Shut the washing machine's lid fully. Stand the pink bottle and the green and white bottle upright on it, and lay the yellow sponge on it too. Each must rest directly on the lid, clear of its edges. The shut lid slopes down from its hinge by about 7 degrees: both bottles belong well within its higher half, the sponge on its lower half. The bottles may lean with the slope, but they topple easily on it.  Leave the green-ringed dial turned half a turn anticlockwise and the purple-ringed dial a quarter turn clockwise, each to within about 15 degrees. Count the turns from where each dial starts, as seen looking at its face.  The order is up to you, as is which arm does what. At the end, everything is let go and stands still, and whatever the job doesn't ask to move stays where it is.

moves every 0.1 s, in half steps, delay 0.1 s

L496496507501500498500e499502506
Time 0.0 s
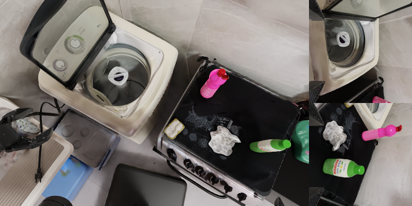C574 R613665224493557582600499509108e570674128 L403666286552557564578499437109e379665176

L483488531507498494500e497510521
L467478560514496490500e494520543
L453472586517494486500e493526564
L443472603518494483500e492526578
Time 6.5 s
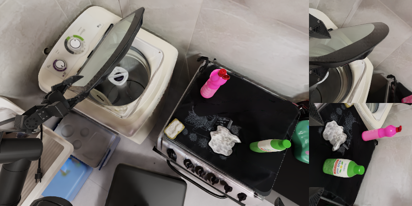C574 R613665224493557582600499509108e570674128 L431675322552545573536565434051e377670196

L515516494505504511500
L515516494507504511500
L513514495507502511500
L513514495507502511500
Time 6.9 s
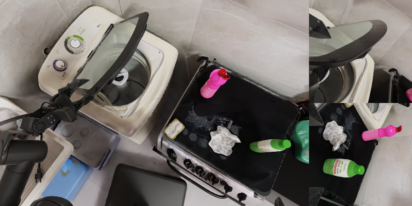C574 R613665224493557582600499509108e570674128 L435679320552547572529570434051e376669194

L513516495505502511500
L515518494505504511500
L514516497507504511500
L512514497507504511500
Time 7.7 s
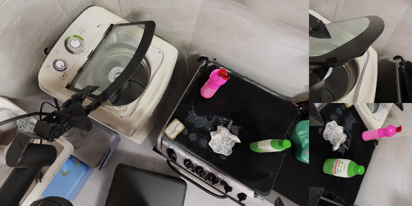C574 R613665224493557582600499509108e570674128 L442687316549550571514576437052e373666193

L510516498509504510500
L512518497509504510500
L510516500507502511500
L508516500507502511500
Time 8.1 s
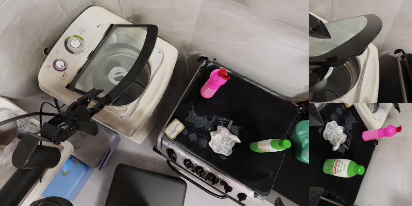C574 R613665224493557582600499509108e570674128 L445692315548551571506579439052e372664194

L508516500507504511500
L508516500507504511500
L509516502507504511500
L507516502509502510500
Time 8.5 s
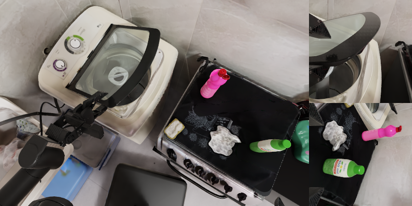C574 R613665224493557582600499509108e570674128 L447697313546553571497581441052e371662196

L507516502509502510500
L507516502509504510500
L505514505506504509500
L505514505507502511500
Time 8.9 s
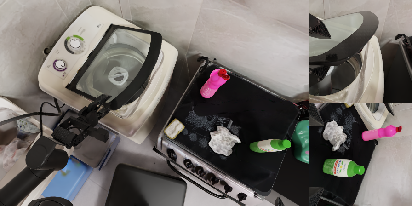C574 R613665224493557582600499509108e570674128 L449703312545554571490582444052e370661197

L505514505509502510500
L505514505511504510500
L506512507509504510500
L506514507509504510500
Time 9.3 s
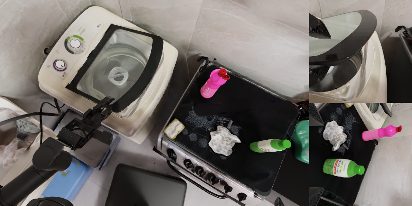C574 R613665224493557582600499509108e570674128 L451708311543556571482583447052e369661200

L506514507509504510500
L504514509509504510500
L504510509508502508500
L504510509510502508500
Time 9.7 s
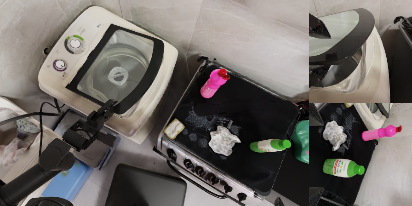C574 R613665224493557582600499509108e570674128 L452714310541557571474582449052e369661202

L504512509511504510500
L504512509509504510500
L505510511508504508500
L500506510507502504500
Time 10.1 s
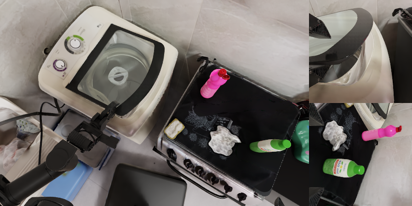C574 R613665224493557582600499509108e570674128 L453720309539558571466581453052e370662204

L498500509506500501500
L495498505506500501500
L494498501
L493496498
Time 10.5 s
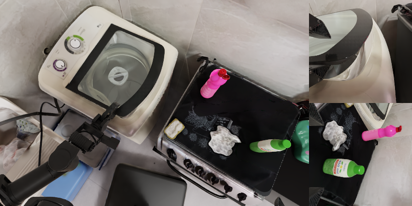C574 R613665224493557582600499509108e570674128 L453723309539558572464581454052e370663204

L493494496
L496488499
L496486499
L498484499
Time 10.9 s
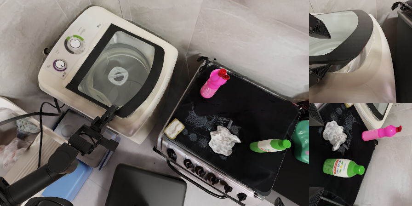C574 R613665224493557582600499509108e570674128 L451724306539558572464581454052e370661202

L498484499
L498482500
L498482500
L500484502
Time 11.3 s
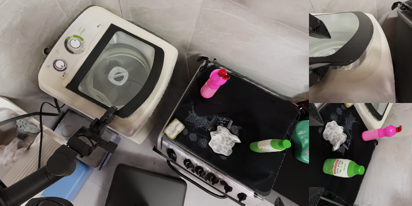C574 R613665224493557582600499509108e570674128 L450723305539557572464582455051e369660201

L497498495
L496498493
L496498493
L497498495
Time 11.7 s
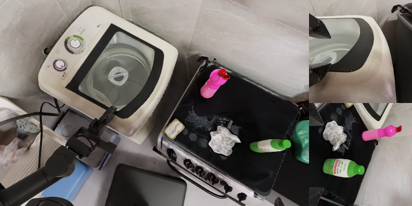C574 R613665224493557582600499509108e570674128 L450722304539556573465582456051e368659200

L497498495
L497498495
L499500494
L499500494
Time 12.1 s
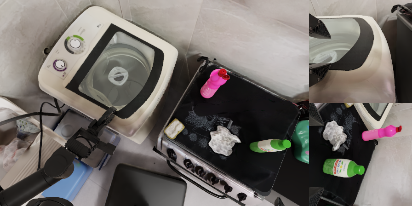C574 R613665224493557582600499509108e570674128 L449722303539556573464582456051e368658199

L496498493
L496498493
L497498495
L497498497
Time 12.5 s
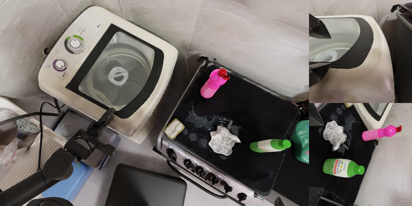C574 R613665224493557582600499509108e570674128 L449722302539556573465582455051e367657198

hold
hold
hold
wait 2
L500488500498492492532
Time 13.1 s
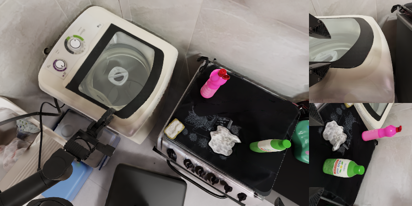C574 R613665224493557582600499509108e570674128 L448722302539556573465582456051e367657198

L500476500494482485532
L501472498491478482525
L502470500493480481509
L500468502493480481500
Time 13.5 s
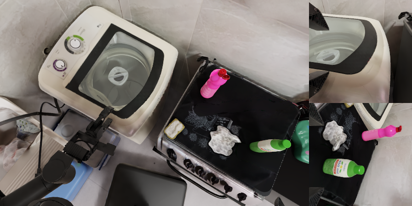C574 R613665224493557582600499509108e570674128 L448718302536556575478583449081e370660194

L500468502493480481500
L502468501495480481500
L500468502494480483500
L502470501493480481500
